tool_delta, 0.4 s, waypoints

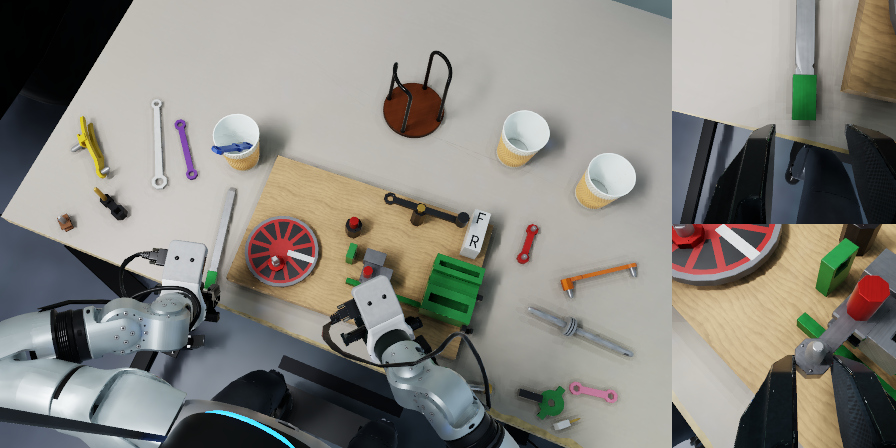R 38 872 188, -32 65 69, 90 0 43, 16. L -195 892 212, 7 87 49, 99 0 -14, 34. Camera 944, 0 94 33, 100 0 0

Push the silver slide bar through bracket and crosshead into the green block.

R494500503498501500484 L500500500500500500501
